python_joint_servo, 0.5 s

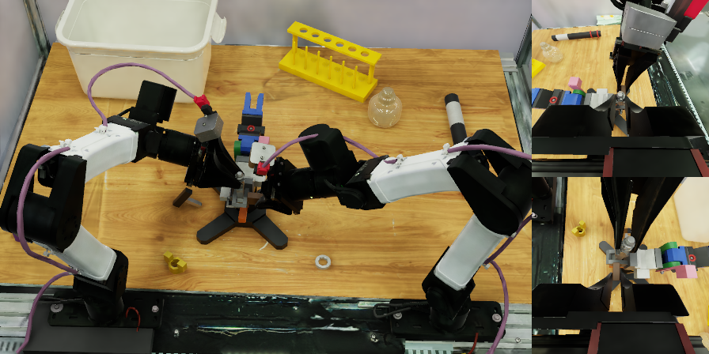R joints 55 80 36 15 -19 -27, 190 33 116, 21 86 -46, 96 -10 25, 12. L joints -19 71 40 -19 69 48, 197 78 170, -8 -96 -27, -100 8 0, 16. Camera -668 0 1199, 64 2 -77, 3 -100 0
right.servo_j([0.954, 1.402, 0.622, 0.265, -0.336, -0.476])
right.gripper.move(0.012)
left.servo_j([-0.337, 1.234, 0.700, -0.340, 1.203, 0.842])
left.gripper.move(0.016)

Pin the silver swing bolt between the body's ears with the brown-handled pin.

right.servo_j([1.126, 1.412, 0.435, 0.618, -0.020, -0.799])
right.gripper.move(0.000)
left.gripper.move(0.000)
